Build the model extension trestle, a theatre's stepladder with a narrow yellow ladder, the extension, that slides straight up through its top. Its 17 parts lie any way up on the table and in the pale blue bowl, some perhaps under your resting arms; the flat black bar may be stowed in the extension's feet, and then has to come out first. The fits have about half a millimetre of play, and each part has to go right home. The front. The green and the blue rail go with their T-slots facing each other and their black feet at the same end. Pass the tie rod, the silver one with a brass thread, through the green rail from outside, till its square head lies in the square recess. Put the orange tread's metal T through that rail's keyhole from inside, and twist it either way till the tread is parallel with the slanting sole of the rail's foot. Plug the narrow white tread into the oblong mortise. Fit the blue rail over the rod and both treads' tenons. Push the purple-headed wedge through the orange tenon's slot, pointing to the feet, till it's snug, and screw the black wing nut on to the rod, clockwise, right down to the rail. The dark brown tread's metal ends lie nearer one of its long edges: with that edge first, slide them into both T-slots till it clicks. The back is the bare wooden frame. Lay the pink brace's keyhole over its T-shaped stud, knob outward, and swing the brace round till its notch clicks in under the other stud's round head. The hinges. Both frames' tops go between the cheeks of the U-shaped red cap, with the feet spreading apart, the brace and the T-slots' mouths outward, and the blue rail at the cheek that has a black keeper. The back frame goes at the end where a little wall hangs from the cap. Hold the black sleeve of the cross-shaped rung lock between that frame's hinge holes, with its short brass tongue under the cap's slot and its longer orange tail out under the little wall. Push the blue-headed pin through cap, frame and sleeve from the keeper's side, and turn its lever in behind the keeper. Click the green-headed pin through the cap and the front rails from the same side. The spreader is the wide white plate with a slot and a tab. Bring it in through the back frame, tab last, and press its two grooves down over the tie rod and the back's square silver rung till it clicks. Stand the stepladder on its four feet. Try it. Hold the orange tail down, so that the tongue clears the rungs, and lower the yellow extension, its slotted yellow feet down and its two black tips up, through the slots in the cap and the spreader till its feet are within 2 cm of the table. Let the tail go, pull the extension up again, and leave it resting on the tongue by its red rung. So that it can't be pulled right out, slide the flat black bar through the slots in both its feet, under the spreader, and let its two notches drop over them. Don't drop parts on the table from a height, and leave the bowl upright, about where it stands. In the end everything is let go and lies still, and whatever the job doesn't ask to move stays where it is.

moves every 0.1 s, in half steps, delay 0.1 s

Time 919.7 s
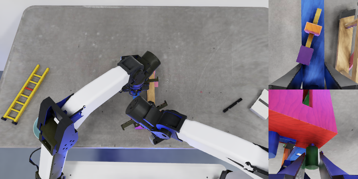C566 R501675310475584548412501453016 L499683336499596529600498508026

R497504505
R495504505
R495506505
R497508505 L501500498499500502490
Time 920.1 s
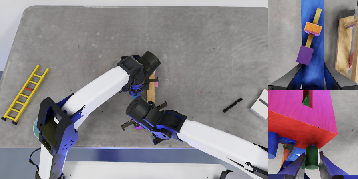C566 R501675310475584549412501452016 L499683336500596529600498508026

R495506505
R495506505 L499498498
R495508505503502503490
R495506504
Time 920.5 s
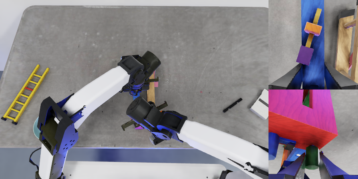C566 R501675310475583549412501452016 L499683336499596529600498508026

R495504504
R495502504
R495502504
R495502504
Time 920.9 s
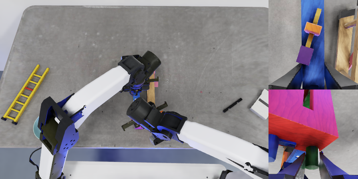C566 R501676310474583549412501452016 L499683336499596529600499508026

R495502504
R495502504
R495502504
R495502505
R495502505
R495506504
R497508503
R497512503
R497514503
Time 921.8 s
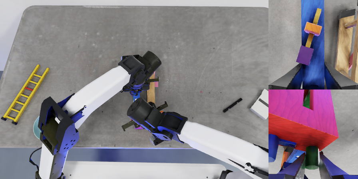C566 R501676310474583550412501452016 L499683336499596529600499508026

R496514501
R496514501
R496514501
R496514501
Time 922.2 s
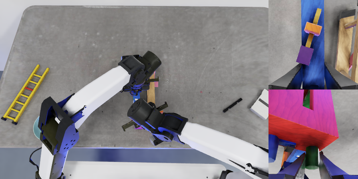C566 R501676310474582551412501453016 L499683336498596529600499508026

R496514501
R496514501
R496514501
R496514501
R496514501
R496514501
R496508501
R496504501
R497500503
R495494504
R497496503500500500516
R497500503501500502516
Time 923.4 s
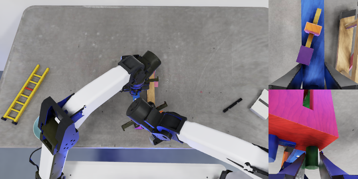C566 R501676309475584549412502452023 L499683336498596529600500508026

R497498503501500502513
R493490510505502505500
R493490512505502505500
R493490512505502505500
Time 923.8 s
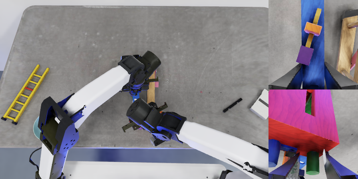C566 R501677309475584547413501452029 L499683336498596529600500508026

R493490512505502505500
R499464498505502505500
R506438486505502505500
R522432490502516508500
R535440507499530511500
R547468528494546514500
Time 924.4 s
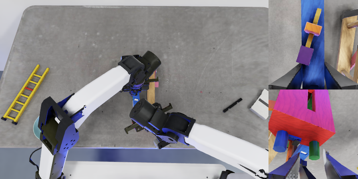C566 R507668306478586547408498461030 L499683336498596529600500508026

R552482546492556517500
R552494552491560519500
R548494553493560521500
R547496551494560522500 L498500501502500501490
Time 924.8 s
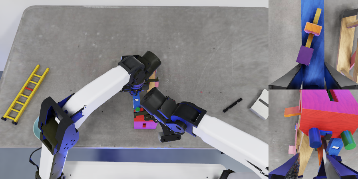C566 R520669314489589545401490497030 L499683336498596529600499508026

R547496551494560522500 L496502501501498502490
R547498549496560522509 L492502500501496504490
R546498547496560522509 L485500500501492504490
R548498547498560521513 L479500500501490504490
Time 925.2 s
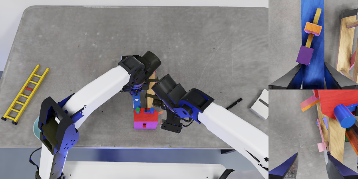C566 R531672321497591541408482534040 L499683335498596529600499510026

R548498547498562521508 L473502501501488504490
R550498544498562521512 L469502500501486504490
R552498544500562521508 L465500499501486504490
R553498541501562520513 L463500500501486504490
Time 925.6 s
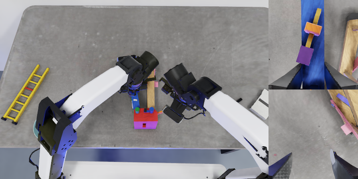C566 R541674326503593537426477564052 L496683335497596529599498517026

R553498541501560518509 L459502501502484506490
R553498541501560518511 L459502501502484506490
R554498539503562518507 L459500501502484506490
R556498536503562518512 L456500500502484508490
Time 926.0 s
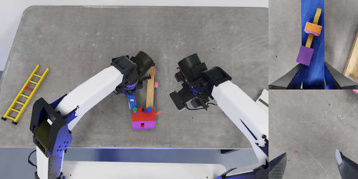C566 R553676330508595531458476587066 L491683335495596528597498526026

R556498536505562517509 L458500499502484508490
R557498534504562515514 L460500499502486508490
R559498533504562515510 L463498500502486508490
R560498531506562515510 L465498501502488508490
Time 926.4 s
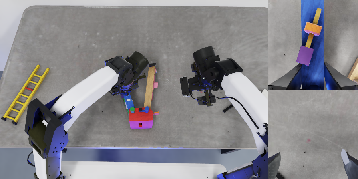C566 R565678333511596524496476597083 L487683334492596527594499534026

R560498531506562515505 L467498501502490508490
R562498528506562513500 L471498500502492508490
R564498528506562513500 L475498501502494506490
R565500524508562512500 L482498501502496506490
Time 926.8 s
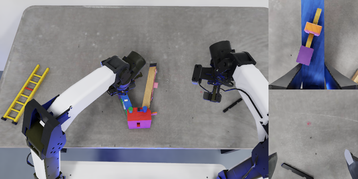C566 R578679335512598516540480590087 L484683334490596526593499538026

R565500524507562510500 L486498502502498506490
R565500524507562510500 L488498501
R567500523507562510500 L488500501
R569500518508562508500 L488498501
